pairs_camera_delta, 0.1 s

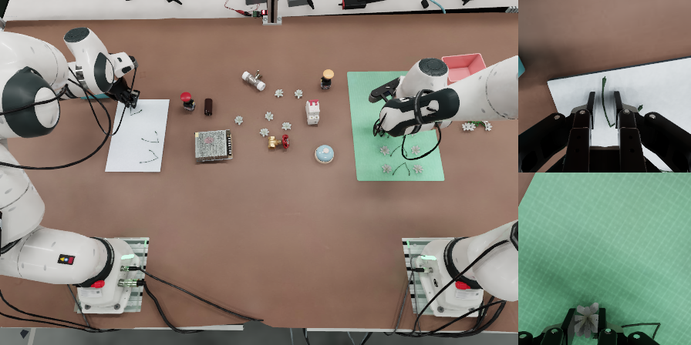R 447 -147 1106, 3 33 94, 87 -47 14, 24. L -488 -258 1174, 3 35 94, 98 16 -9, 23. Camera 1032, -3 -33 -94

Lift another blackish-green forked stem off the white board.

R: position x=-2 y=-1 z=+4 rotation rx=+0.1 ry=+0.0 rz=-0.1 grip=-24 | L: position x=-1 y=-3 z=+6 rotation rx=+0.8 ry=+0.0 rz=+0.0 grip=-1
